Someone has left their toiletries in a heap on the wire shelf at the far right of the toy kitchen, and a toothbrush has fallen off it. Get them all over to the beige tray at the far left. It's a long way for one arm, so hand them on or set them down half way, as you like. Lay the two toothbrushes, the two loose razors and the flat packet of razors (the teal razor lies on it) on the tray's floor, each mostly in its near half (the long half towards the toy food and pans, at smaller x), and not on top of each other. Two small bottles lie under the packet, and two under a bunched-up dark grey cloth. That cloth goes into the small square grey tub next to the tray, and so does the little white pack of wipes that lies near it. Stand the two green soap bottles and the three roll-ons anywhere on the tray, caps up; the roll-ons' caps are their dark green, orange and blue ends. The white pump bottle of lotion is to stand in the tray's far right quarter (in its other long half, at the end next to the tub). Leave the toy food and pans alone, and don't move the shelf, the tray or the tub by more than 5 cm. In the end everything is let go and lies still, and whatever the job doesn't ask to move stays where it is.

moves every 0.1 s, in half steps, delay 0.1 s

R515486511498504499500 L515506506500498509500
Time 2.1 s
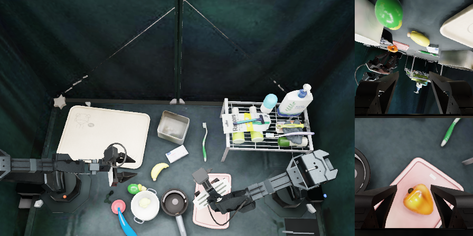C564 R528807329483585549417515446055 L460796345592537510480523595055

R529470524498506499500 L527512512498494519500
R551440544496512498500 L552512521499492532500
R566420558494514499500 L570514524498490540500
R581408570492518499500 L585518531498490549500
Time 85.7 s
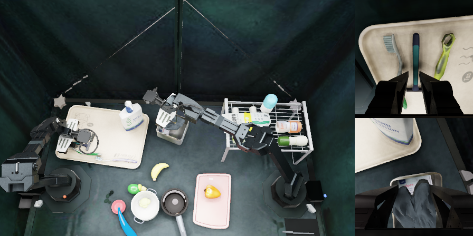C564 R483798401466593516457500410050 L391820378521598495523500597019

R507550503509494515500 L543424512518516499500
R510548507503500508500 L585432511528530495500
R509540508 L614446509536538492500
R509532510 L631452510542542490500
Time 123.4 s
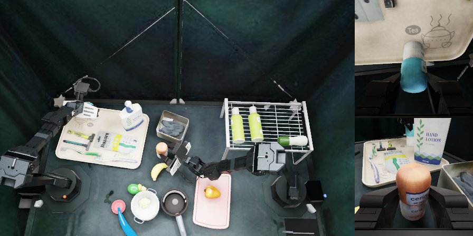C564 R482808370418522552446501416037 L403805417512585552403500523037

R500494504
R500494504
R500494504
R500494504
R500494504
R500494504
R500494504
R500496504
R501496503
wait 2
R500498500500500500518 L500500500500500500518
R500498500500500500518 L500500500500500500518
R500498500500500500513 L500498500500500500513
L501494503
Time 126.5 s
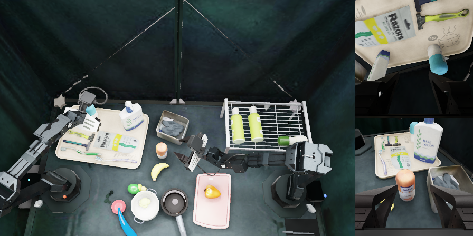C564 R501790367417539540457502410054 L415788393521587545411498546054

R584458508494478460500 L626508413489548506500
R584456513494480460500 L629516426488546508500
R584456517492484459500 L632520433490544509500
R586456523493486457500 L638518445492540508500
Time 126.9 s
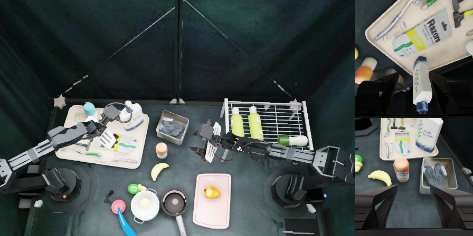C564 R515779369423558528470506405054 L438789377530590531428499570054

R590456524491488455500 L645518454493540506500
R595456522491488450500 L636520468496534505500
R599456519492488448500 L629520476498532504500
R610456513491488446500 L612518484499526502500
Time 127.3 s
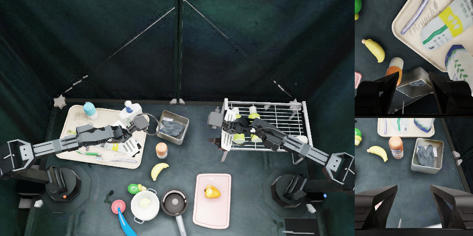C564 R532769372440577520479509403054 L461793370532592521446500584054

R619458508489486445500 L597518488500524500500
R633470501486486442500 L576516492500518500500
R641480498485486441500 L560512493500514500500
R649500493482484442500 L537506495501508498500
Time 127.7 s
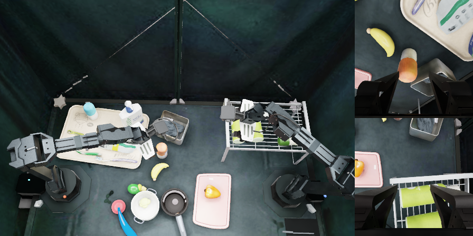C564 R555761373467593512491510401054 L476797369534593516457500590054

R653514491479484443500 L519500495
R648532486476486446500 L511496496
R638544484476488450500 L506496496
R619558482475492456500 L506496496
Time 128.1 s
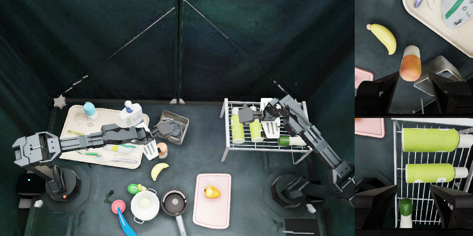C564 R581761371497600503504503400054 L479797368534593516458500591054

R604562482475494463500 L506496496
R580556487478496471500 L505496498
R561548490480498476500
R534534493485498485500
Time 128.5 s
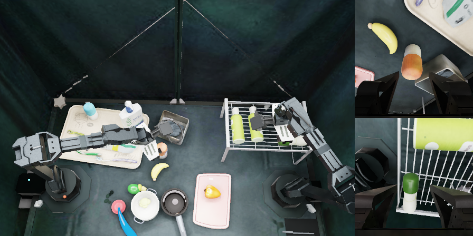C564 R598769369515599494507493400054 L480797368535592516459500591054

R515524496487498490500
R503518497490498493500
R502518496489498495500
R501518498489498495500
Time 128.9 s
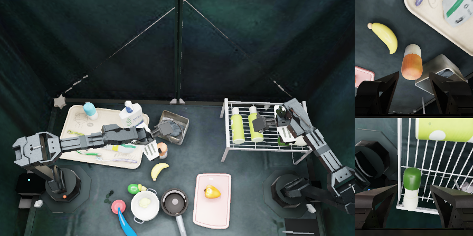C564 R601770369519598493507492401054 L480797368535592516459500591054

R501518498491500496500
R501514498493500497500
R500508500
R500504500
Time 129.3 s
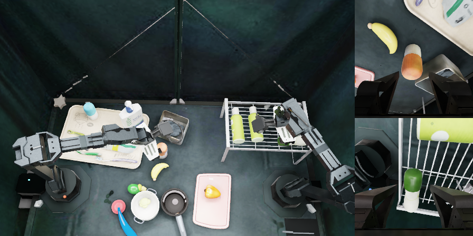C564 R602772368520597490507488401054 L480797368535592516459500591054

hold
hold
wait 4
R510516498499500497496 L508516501499502502500
R518532495498498495500 L517532505
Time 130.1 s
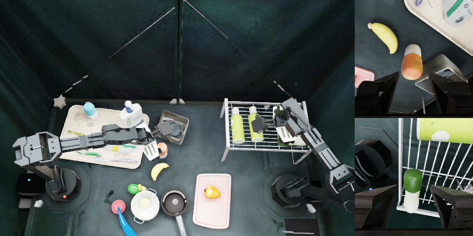C564 R602773368521597489507487401053 L480797368535592515459500591054

R520542494 L524542506
R520542494 L524546506500502500500
R515534496 L519536506
R511526496 L513530506
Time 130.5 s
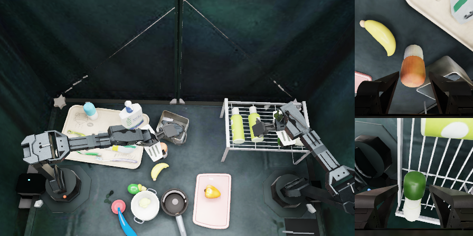C564 R605780367523596487507485401051 L484804369534593515460500592054

R505514498 L505516502
R502504501 L502506501
hold
hold
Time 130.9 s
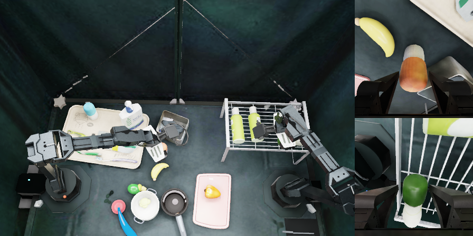C564 R606783367523596487507485401051 L485807369535593515461500592054

hold
hold
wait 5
R500500500498500499492 L497502501500500500492
R500500500498500499492 L497502501500500500492
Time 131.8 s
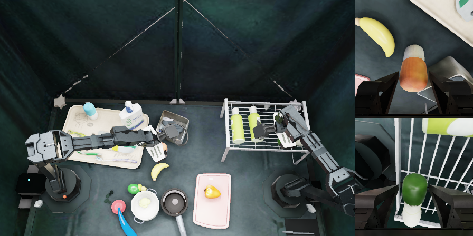C564 R606782367523597488508486401049 L485807369535593515461500592053

R500500500498500499484 L499500502500500500484
R500500500498500499484 L498504499500500500484
R500500500500500500484 L498502499500500500484
R499500502500500500484 L498502499500500500484
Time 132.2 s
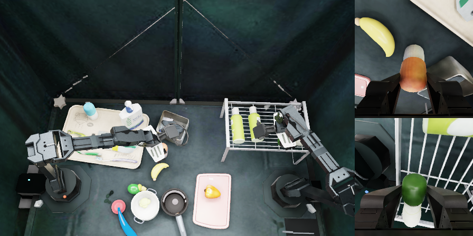C564 R606782367523597488508486401035 L485807369535593515461500592037

R500500500500500500492 L498502499500500500492
R499500502500500500492 L498502499500500500492
R500500500500500500492 L497500501500500500492
hold
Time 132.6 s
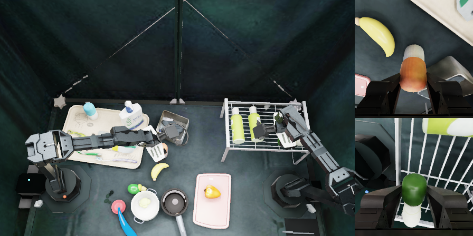C564 R606782367523597488508485401035 L485807369535592515461500592037

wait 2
R496480500 L497482501
R493462501501502503490 L496462500
R461438500504506515490 L470436504
R432426496507512525490 L448412508500496496490
R400418489505514537490 L411414520501492492490
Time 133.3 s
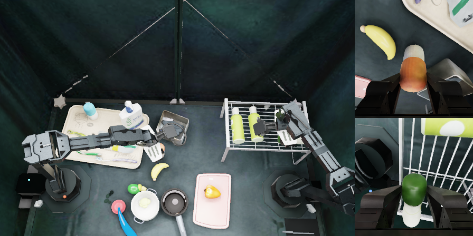C564 R603776367519597487505486401035 L481803368532594514462500592037

R378414484507514544490 L382432525502488495490
R366418481504514550490 L366452533502484496490
R358424479505512553490 L360464535501480498490
R353434481505512553490 L359476538500476500490
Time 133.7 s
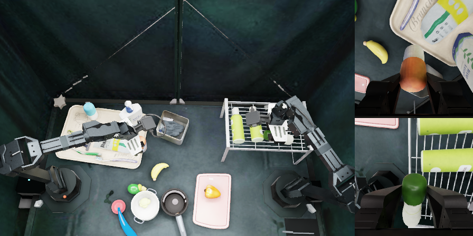C564 R583762365492599490497490401035 L460793372533593516456500590037

R348442483505512553490 L359480537500472500490
R343454485506512557490 L358486536500470500490
R340462486505514559490 L358492536497468501490
R342472492507516560490 L360496539497464501490
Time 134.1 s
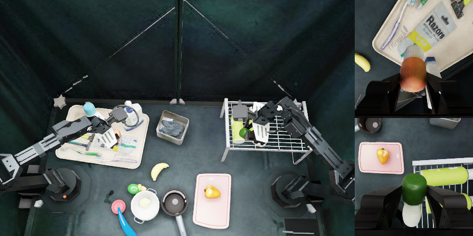C564 R557754363461592495490491401035 L435790378529593521442499582037

R346482493507518560490 L361498544498460499490
R364506497508518556490 L366498557499460497490
R379524497510518552490 L372498568499460497490
R402542500510520546490 L380498580500462496490
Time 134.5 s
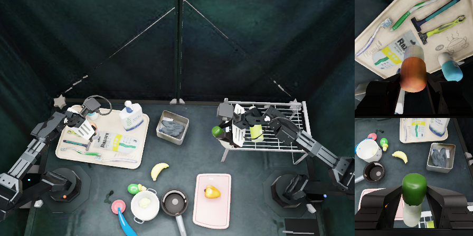C564 R532752364432573507482493402035 L409789387523593527426499567037

R417552501510520542490 L385498592502466496490
R433564499511520535490 L405502607504470495490
R440568498512520532490 L421508616506474496490
R446570498511522529490 L455518611505482498490
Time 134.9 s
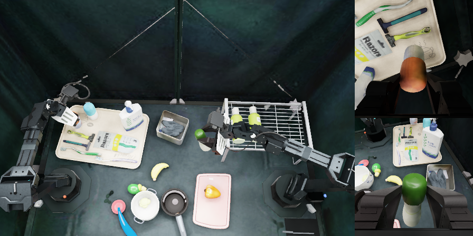C564 R518762365419555521472495404035 L390792401519593531414500551037

R449570497511522529490 L480526605505488498490
R451570498514524528490 L498534580505494498490
R453570497514524528490 L504540556
R462572497514526523490 L506532536
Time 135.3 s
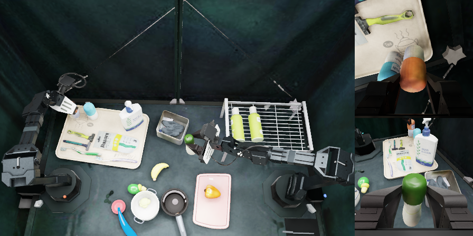C564 R509776367416539536459497409035 L385798415517593533411500545037

R469570495515526522490 L506526520
R480562491514522517490 L504526511
R489558486513518515490 L504524506
R496542489510510511490 L504522506
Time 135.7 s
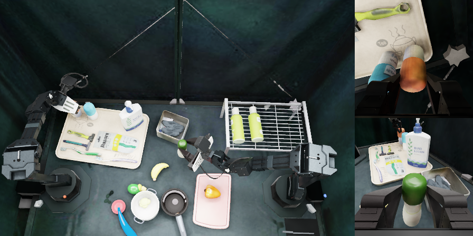C564 R503789367419527552446500416035 L385803418517592535411499545037

R500530489505504509490 L504522506
R501522492 L504516506
R501518487 L504508506
R501514487 L505502504
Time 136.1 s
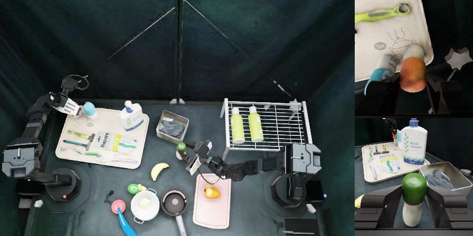C564 R503796367421523556442501419035 L385806418517592535411499545037

R501512487 L505502504
R501514487 L503502503
R501514487 L503502503
R501506487
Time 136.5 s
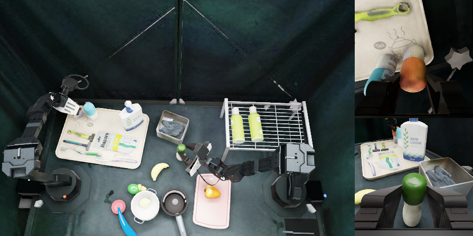C564 R503800367421523557442501419035 L385806418517592535411499545037

R501498487 L504502502
R502498486 L504502502
R502498486
R501498487 L504502502
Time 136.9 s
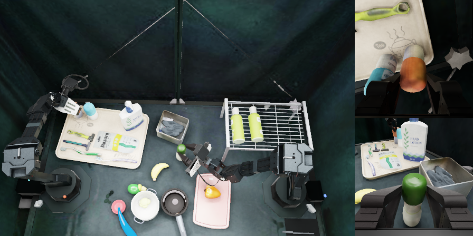C564 R503800367420522557442501418035 L385806418517592535411499545037

R500498489 L504502502
R501498494 L504502502
R501498494
hold
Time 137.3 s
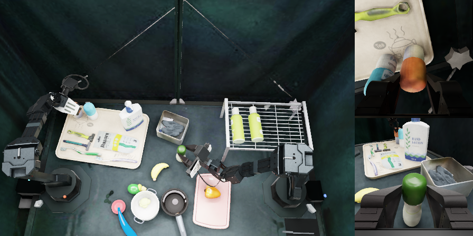C564 R503800366420522556443500418035 L385806418517592535411499545037

hold
hold
hold
L504502502
R501498503500500500520 L504502502498500499518
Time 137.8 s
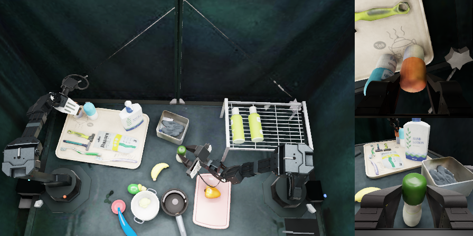C564 R503800365420522555443500418035 L385806418517592535411499545037

R501498503500500500520 L504500502498500499518
R498498504502500501514 L501498503500500500513
R498494504 L500496504
R498492504 L498496504
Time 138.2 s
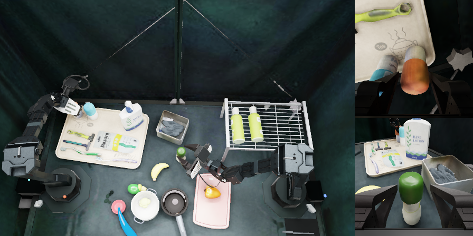C564 R503801365420523555444500417054 L386807418517592534411500545054

R498498504 L498496504
R498496504 L498496504
L498496504
R500498504
R511496494 L497484497
R524492484 L493470490
R537486475 L491456485
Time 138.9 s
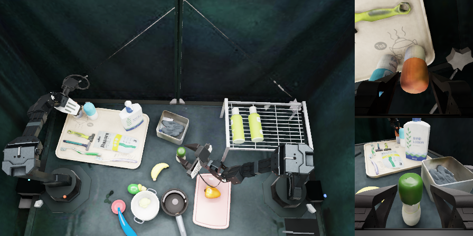C564 R504800365420522556443500418054 L386806418517593534411500546054

R541484466 L489448484
R533474471487494499500 L502438470500502500500
R525466483473492497500 L518430458500506500500
R513452506463490495500 L555432435499516502500
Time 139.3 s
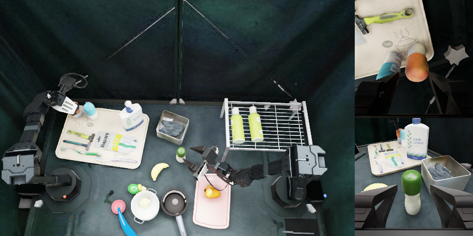C564 R510796360419524553445496417054 L386798414518593533411500547054

R504446526458490492500 L587440416499524502500
R506436540460494491500 L604456402498530504500
R512426542464494488500 L606472389497532503500
R527424543465496485500 L607484390496534505500
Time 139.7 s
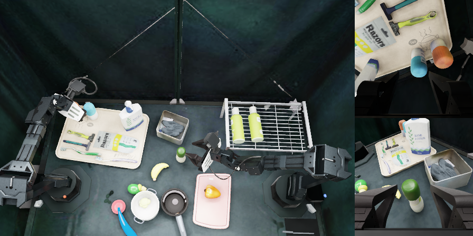C564 R512787364418540541448478417054 L401787401521593531418499558054

R542426544468500479500 L609490395494536504500
R557430545467508477500 L617498407494538504500
R570436544469510471500 L619502417493538501500
R580442542466516468500 L625502430495536502500
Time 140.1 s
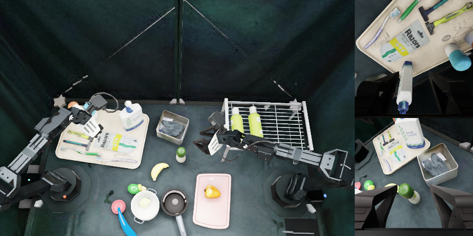C564 R520776371424558531443466425054 L423784383526594523433501574054

R588446539462522466500 L631500442495532502500
R596450536461526463500 L635504450497530501500
R600450535460528461500 L639506456500530500500
R607456534459530458500 L642512464502528501500
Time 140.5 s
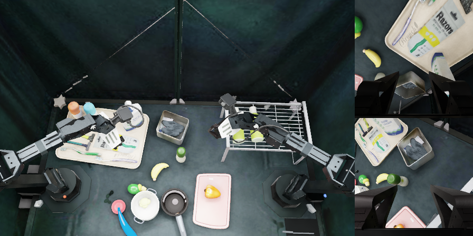C564 R537768378443579524426464443054 L446784373530594515449503586054

R610460533458530457500 L642514471503526499500
R611474531458530457500 L641520477503526497500
R612482529458530457500 L641522481503524497500
R600500526459528460500 L631524485503522497500
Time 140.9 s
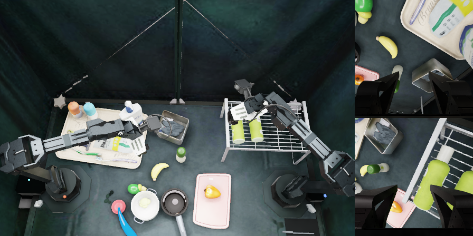C564 R557762383469594510410474466054 L472787367533594510463503593054

R587512525460528463500 L619524487505522498500
R571526522466524468500 L601520488506520496500
R559534519470520474500 L588518488504516495500
R543536517476516481500 L569512493503512497500
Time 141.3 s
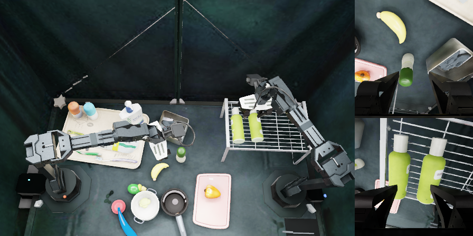C564 R572765386490599492402489486054 L492792365535593508474501597054

R533534514480512485500 L554506495503510497500
R518520508489508491500 L529500498503508497500
R507510503493504495500 L513496499
R502506501 L504494502
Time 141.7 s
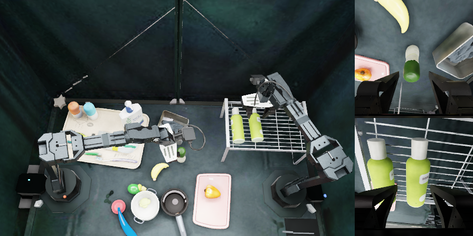C564 R578769388497599484400496493054 L500795364536593507479500598054

R500506500 L502492501
R500506500 L500492500
R501506503 L500492500
L500492500
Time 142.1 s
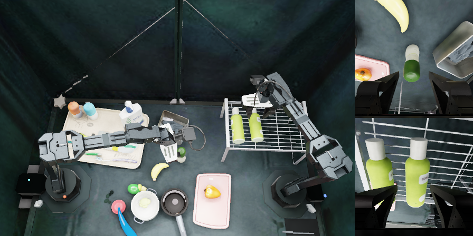C564 R578769388498598483400497494054 L500795364536593507480500598054

L500494500
L500494500
L501494498
L501494498
L500494500
L499494502
L499496502
L499496502
L499496502
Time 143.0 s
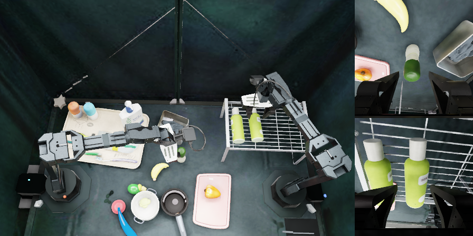C564 R578770388498598482400497494054 L501795363536593508480500598054

hold
hold
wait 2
R503516499499500497500 L511514500
R506532496496502494500 L520530500
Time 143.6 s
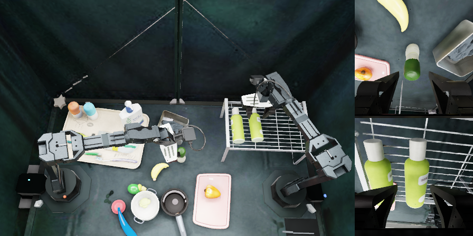C564 R578770388498598482400497494054 L501794364537593508480500598054

R506544492494502493500 L524546500
R506550487494502493500 L522560499497502503500
R506542487495500496500 L519556497
R503536488 L513548499
